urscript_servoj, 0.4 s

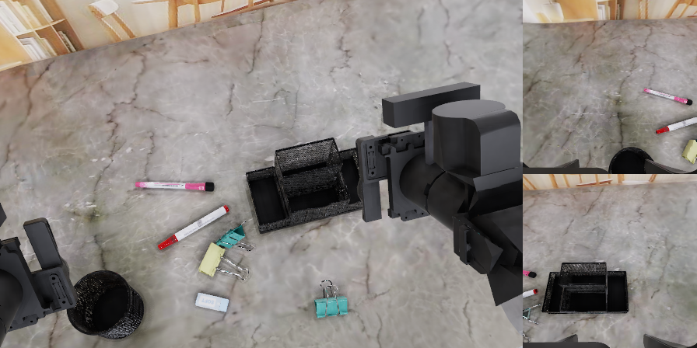R joints -1 73 70 -42 -1 1, 333 -226 207, 71 -1 -70, -3 -100 -2, 72. L joints 1 72 70 -41 0 0, 333 227 215, 73 2 -68, 1 -100 -1, 74. Camera 147 1 742, 42 -12 -90, -27 -96 0
servoj([-0.0179, 1.2729, 1.2285, -0.7351, -0.0099, 0.0188]) # right
rq_move(7) # right
servoj([0.0169, 1.2583, 1.2277, -0.7207, -0.0058, 0.0058]) # left
rq_move(0) # left

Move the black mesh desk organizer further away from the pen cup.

servoj([-0.0051, 1.4462, 1.3556, -0.7863, 0.0109, 0.0300]) # right
rq_move(139) # right
